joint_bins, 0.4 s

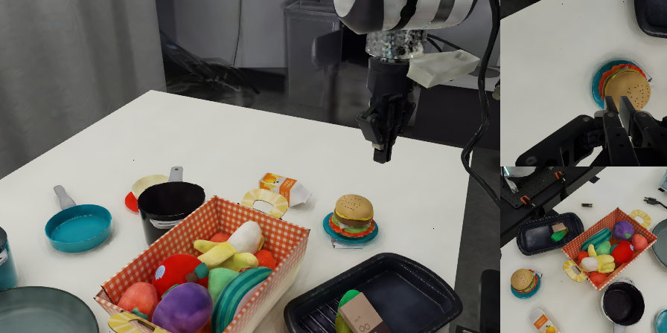R joints -13 17 -31 -126 17 135 -31, 380 -364 152, -6 10 -99, 43 90 7, 11. Camera 298 379 556, 35 -78 -52, -91 -40 0

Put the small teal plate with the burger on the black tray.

111 179 109 172 185 65 91 34
